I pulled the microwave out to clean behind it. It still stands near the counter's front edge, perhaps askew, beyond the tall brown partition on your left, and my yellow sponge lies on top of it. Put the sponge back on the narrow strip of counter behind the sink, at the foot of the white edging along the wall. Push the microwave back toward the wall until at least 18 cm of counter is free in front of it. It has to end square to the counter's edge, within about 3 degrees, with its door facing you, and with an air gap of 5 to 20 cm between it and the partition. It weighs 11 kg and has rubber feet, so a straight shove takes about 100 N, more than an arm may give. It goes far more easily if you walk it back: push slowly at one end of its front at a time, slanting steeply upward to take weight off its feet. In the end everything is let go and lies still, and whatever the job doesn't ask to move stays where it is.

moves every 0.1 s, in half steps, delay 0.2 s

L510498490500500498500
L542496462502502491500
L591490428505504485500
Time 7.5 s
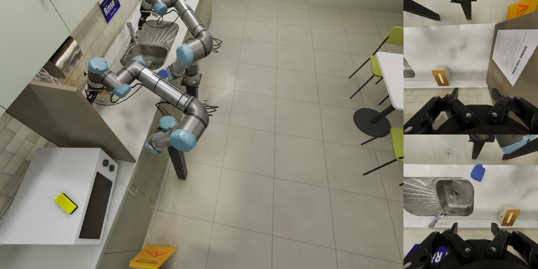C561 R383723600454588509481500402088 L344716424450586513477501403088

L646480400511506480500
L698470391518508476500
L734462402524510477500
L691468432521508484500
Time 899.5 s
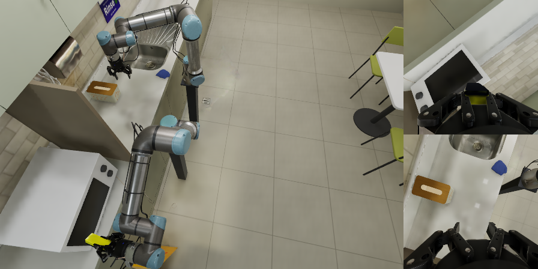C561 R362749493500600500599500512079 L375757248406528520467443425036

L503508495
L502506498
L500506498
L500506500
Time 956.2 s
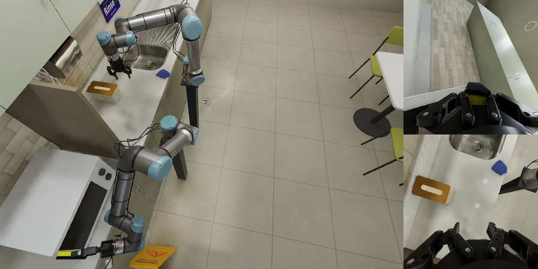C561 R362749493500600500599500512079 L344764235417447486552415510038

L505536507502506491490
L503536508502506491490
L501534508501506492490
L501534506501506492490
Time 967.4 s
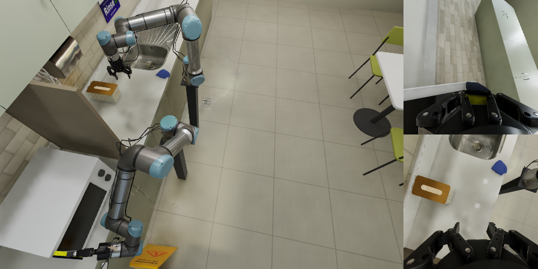C561 R362749493500600500599500512079 L340763235411455493545411502038

L458476506
L456476506
L459480508
L459482508
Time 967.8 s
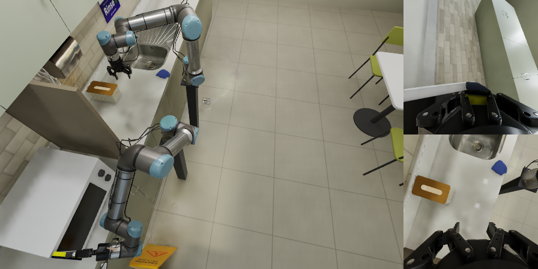C561 R362749493500600500599500512079 L340761235411455494545411502039

L459486510
L459488510
L459488510
L459490510
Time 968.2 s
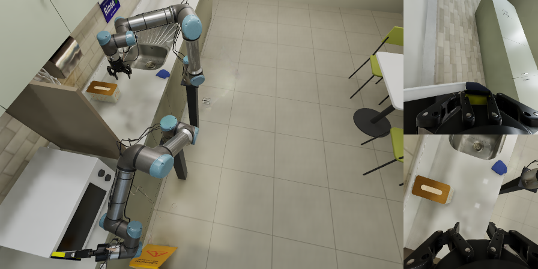C561 R362749493500600500599500512079 L340760235411455494545411502039

L461490511
L465492510
L467494510
L467494510
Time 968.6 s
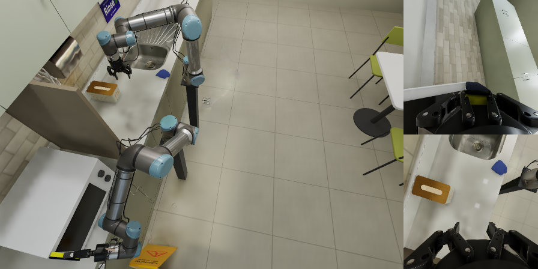C561 R362749493500600500599500512079 L339760234411455494545411502039

L467494510
L467494510
L469494510
L472494511
L472494511
L472494511
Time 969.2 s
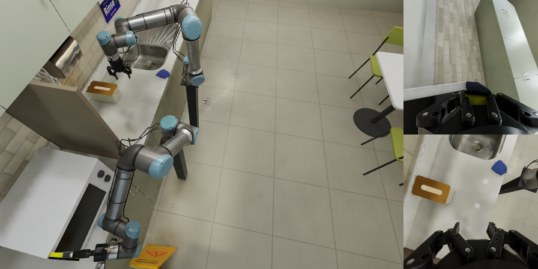C561 R362749493500600500599500512079 L338759234411455494545411502039

L472494511
L472494511
L472494511
L471494509
L471494509
L473494509
L474494511
L474494511
L485496507
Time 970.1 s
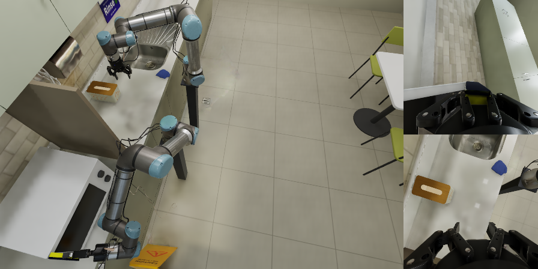C561 R362749493500600500599500512079 L338759234411455494545411502039

L494498503
L506498499
L518500497
L520508496
L521520494498502502490
L517532495
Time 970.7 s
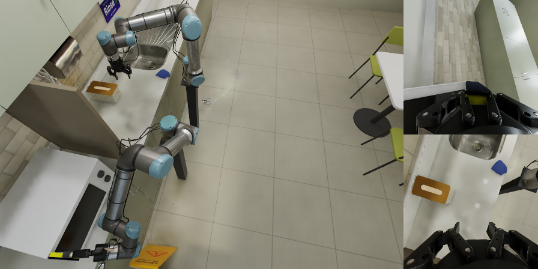C561 R362749493500600500599500512079 L339759235411455495545411502039

L510542498
L506548499
L502552500501500504490
L500554502
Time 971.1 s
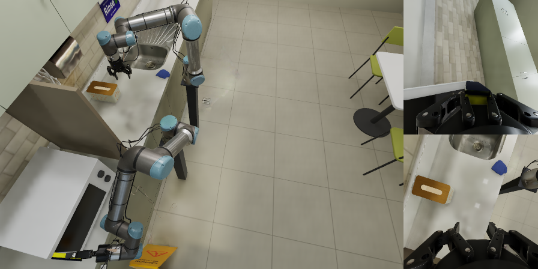C561 R362749493500600500599500512079 L341761234411454496546411503039

L500554502
L500554502
L498552502500502502490
L498542502
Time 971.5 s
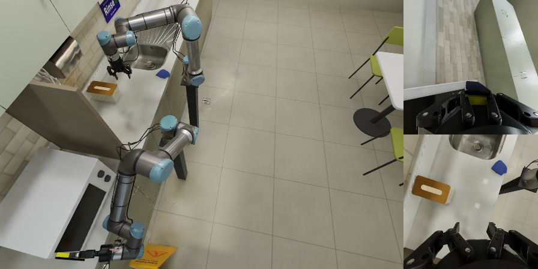C561 R362749493500600500599500512079 L341767234412453496547412503039

L498540502
L498536500500502502490
L498534500
L498534500
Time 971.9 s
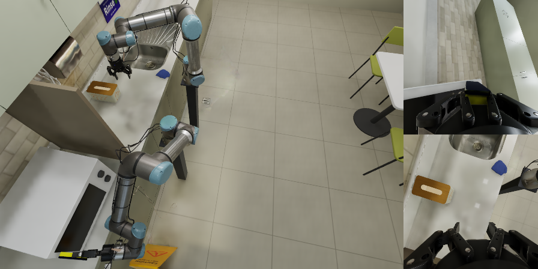C561 R362749493500600500599500512079 L341772235412452497548412502039

L498532500
L496530501500500502490
L496528501
L496526503
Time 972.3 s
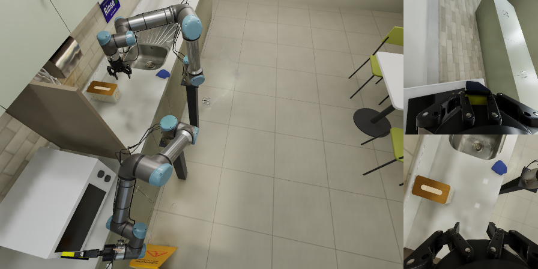C561 R362749493500600500599500512079 L341775235412452497548412502039

L498524502
L498522502
L498522500500502502490
L498520500
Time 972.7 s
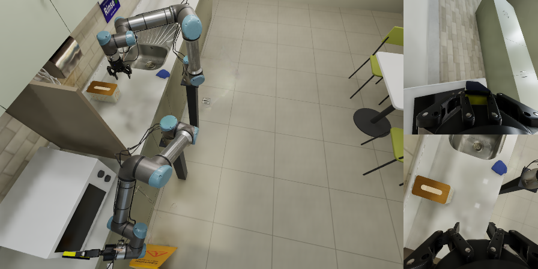C561 R362749493500600500599500512079 L341778235413452497548413502039

L498518500
L498516500
L498514500
L498514500
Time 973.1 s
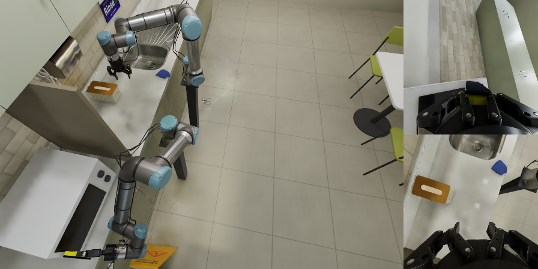C561 R362749493500600500599500512079 L341780235413451498549413502039

L498514500
L498512500
L498512500
L498512500
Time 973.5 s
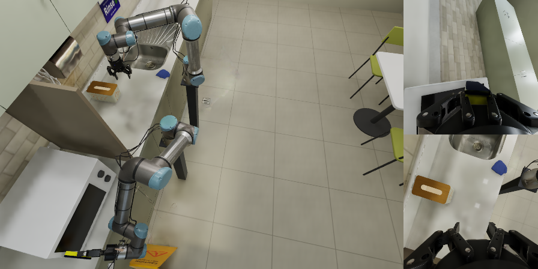C561 R362749493500600500599500512079 L341782235413451498549413502039

L498512500
L498512500
L498512500
L498512500500500502490
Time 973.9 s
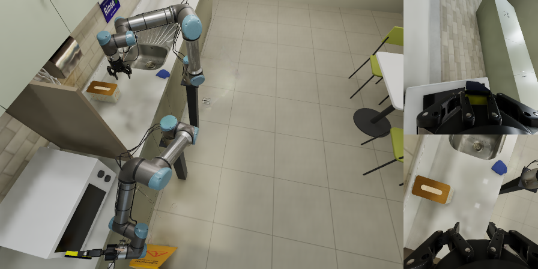C561 R362749493500600500599500512079 L342782235413451498549413502039

L498512500
L496510501
L496510501
L496508501
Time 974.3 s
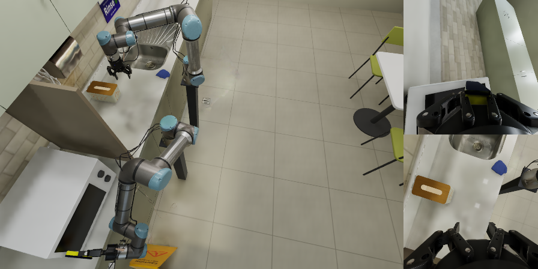C561 R362749493500600500599500512079 L342783235413450498549413502039

L498506498
L498504498
L498504498
hold
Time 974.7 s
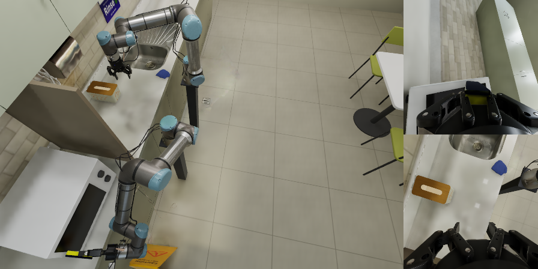C561 R362749493500600500599500512079 L341784235413450498550413502039

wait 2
L496500501
L492496503
L489496504
L485494505
L485490505
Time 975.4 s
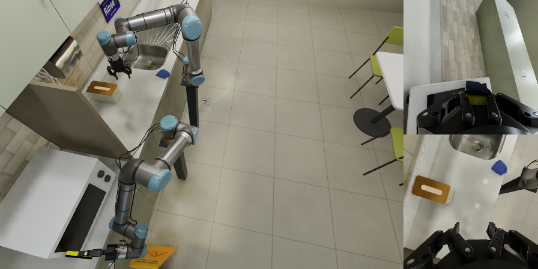C561 R362749493500600500599500512079 L341785235413450498550413502039

L487488504
L489484504
L489484506
L491484506
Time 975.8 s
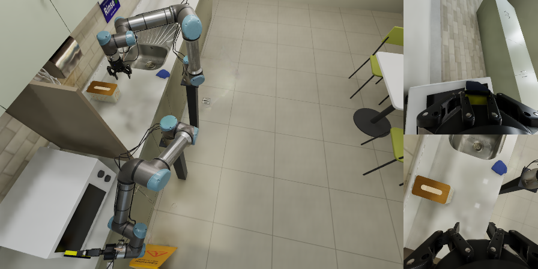C561 R362749493500600500599500512079 L339785236413450498550413501039

L489482506
L487480508
L485478509
L483476509
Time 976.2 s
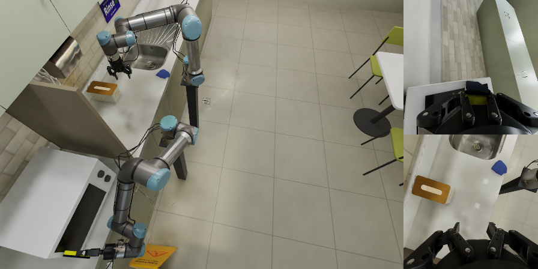C561 R362749493500600500599500512079 L339784236413450497550413501039

L484476511
L482474511
L482474511
L479474510
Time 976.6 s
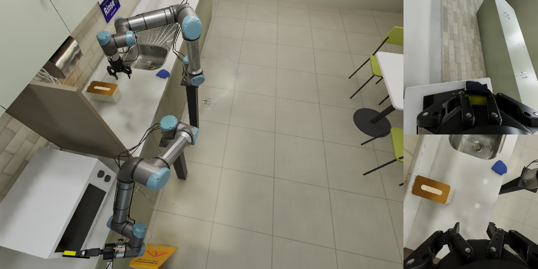C561 R362749493500600500599500512079 L339783236413450496550413501039

L477474508
L475472507
L475470507
L472470505498504500490
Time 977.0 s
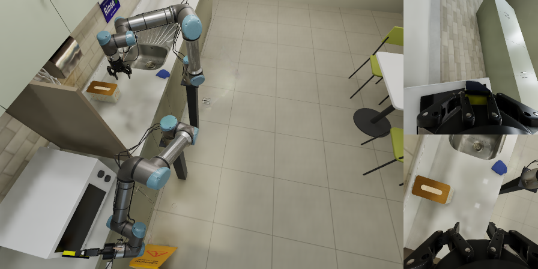C561 R362749493500600500599500512079 L339782236413450496550413501039

L470470505
L468470504
L468470504
L466468504
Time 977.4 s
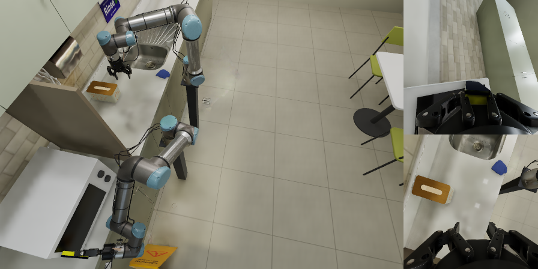C561 R362749493500600500599500512079 L338780235413450497550413501039

L464468505496504501490
L462468505
L462470505
L460468505498504500490
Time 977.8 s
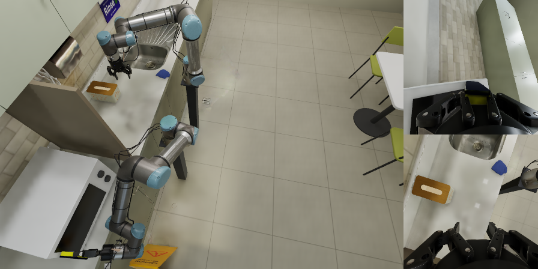C561 R362749493500600500599500512079 L338779235413450497550413500039

L458468506
L456468506
L456470506498504500490
L454468506
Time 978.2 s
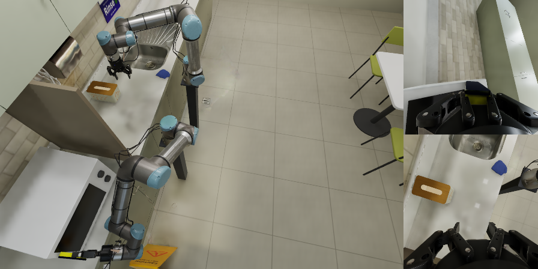C561 R362749493500600500599500512079 L338777234413450498550413500039

L454468506496504501490
L452468507496504501490
L450468507
L448468507
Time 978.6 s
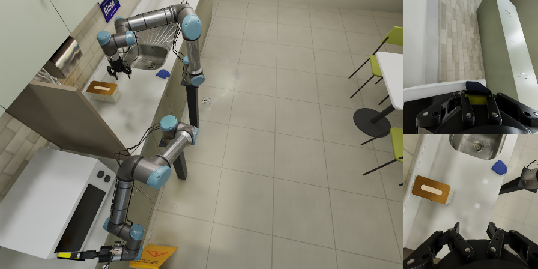C561 R362749493500600500599500512079 L338775234413450498550413499039

L448468507498504500490
L453468509
L455468508498506500490
L455468508
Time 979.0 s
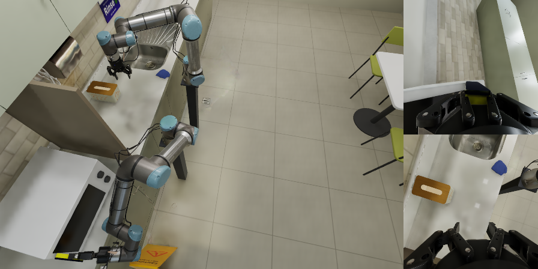C561 R362749493500600500599500512079 L336773233413450499550413499039

L453468509
L451468509
L451470509
L451468511
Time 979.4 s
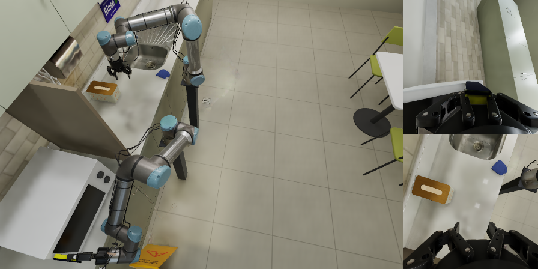C561 R362749493500600500599500512079 L336771232413450500550413498039

L451468511496504501490
L451468511
L449468509496504501490
L447468510
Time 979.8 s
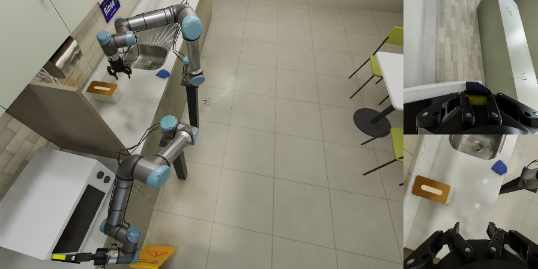C561 R362749493500600500599500512079 L335770232413450500550413498039

L447468510
L445468512496504501490
L447468512
L449468511498506500490
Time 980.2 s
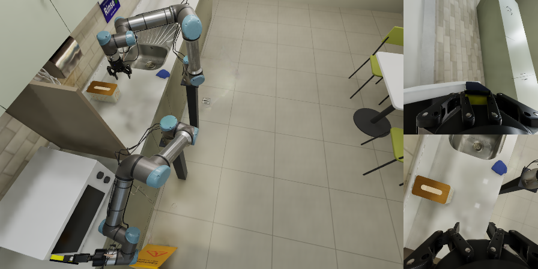C561 R362749493500600500599500512079 L334768231413450501550413498039

L449470511
L449472511
L447470512
L447470512
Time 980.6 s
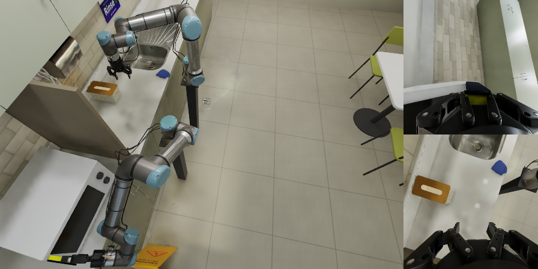C561 R362749493500600500599500512079 L333766231413450502550413497039

L445468512
L443468510496504501490
L441468513
L441468513
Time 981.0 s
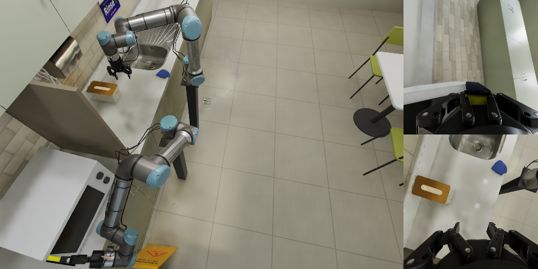C561 R362749493500600500599500512079 L333764230413450502550413497039

L439468511
L439474513
L444476514
L450482517
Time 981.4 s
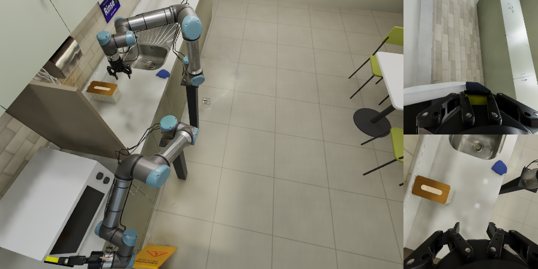C561 R362749493500600500599500512079 L332762230413450503550413497039

L453488519
L453488519
L453488519
L453488519
L455488518
L459488518
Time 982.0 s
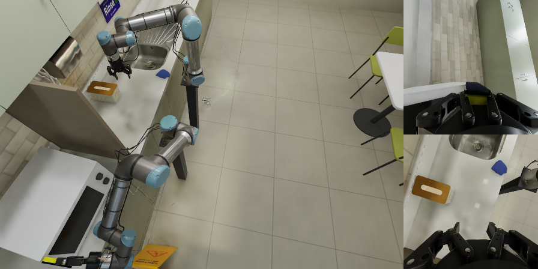C561 R362749493500600500599500512079 L331761229413450503550413497039

L460488517
L460488517
L460488517
L460490517
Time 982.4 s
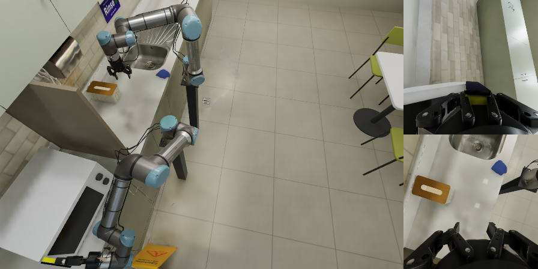C561 R362749493500600500599500512079 L331761229413450503550413497039

L460490517
L462490517
L462490517
L462490517
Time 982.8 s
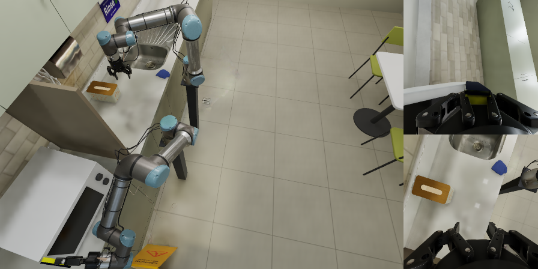C561 R362749493500600500599500512079 L330761229413450503550413497039

L462490517
L462490517
L500500500500500500490
hold
L502500500
L504500499
L509508502
L511508502
L513508502
L514508499
L512506498
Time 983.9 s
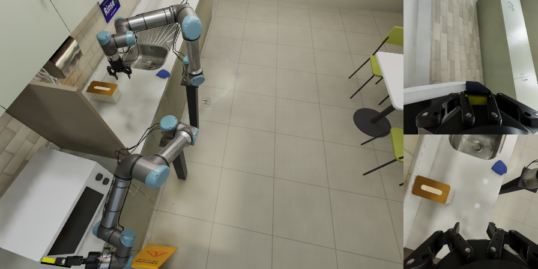C561 R362749493500600500599500512079 L330761229414450503550413497040

L512504498
L512502498
L510502498
L510502498
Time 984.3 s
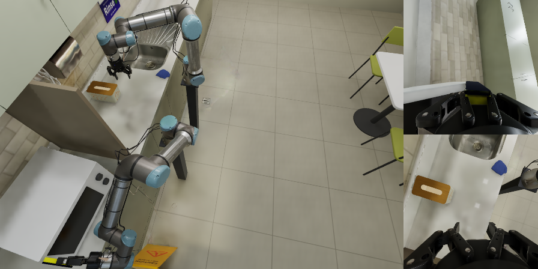C561 R362749493500600500599500512079 L332762229414450503550413497040

L510502498
L510502498
L510502498
L510502498
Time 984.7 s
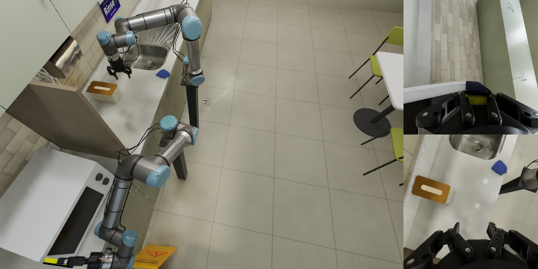C561 R362749493500600500599500512079 L333762229414450503550413497040

L512502498
L512502498
L510502500
L508502501
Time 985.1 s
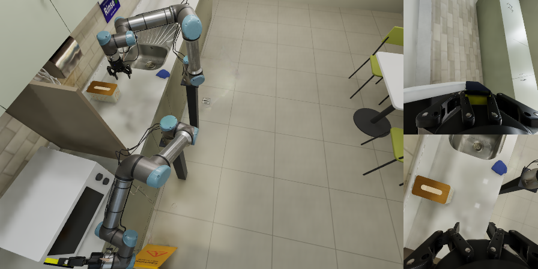C561 R362749493500600500599500512079 L334762229414450503550413497040

L504502501
hold
hold
hold
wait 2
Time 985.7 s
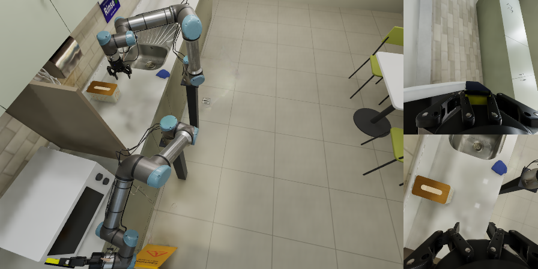C561 R362749493500600500599500512079 L334762229413450503550413497040

hold
L500496500
L500496500
hold
hold
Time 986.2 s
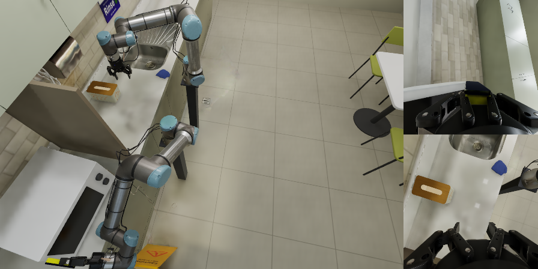C561 R362749493500600500599500512079 L335762229413450503550413497040

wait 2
L500512500
L500524502
L498534502
L498548502
L496554503502500498490
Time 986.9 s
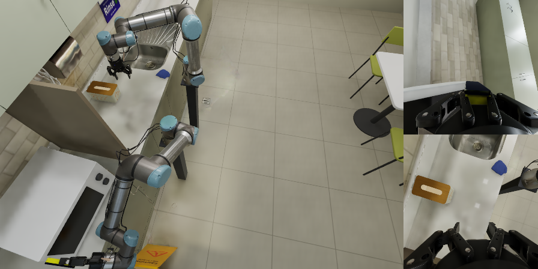C561 R362749493500600500599500512079 L335762229413450503550413497040

L497556505
L497558505
L497558505499500496490
L497558505
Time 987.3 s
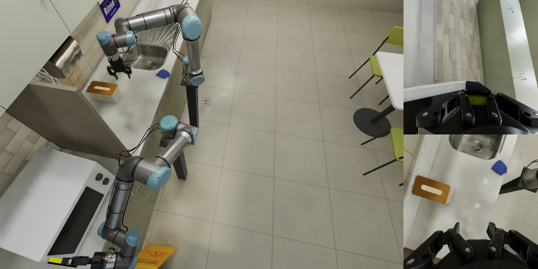C561 R362749493500600500599500512079 L335767229413450503550413498039

L495558505
L497558505
L497558505
L495556505500498498490
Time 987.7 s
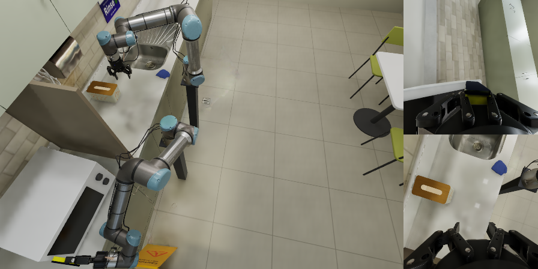C561 R362749493500600500599500512079 L334773230413451504549413498039

L495556505
L497544505
L497544505
L497544505
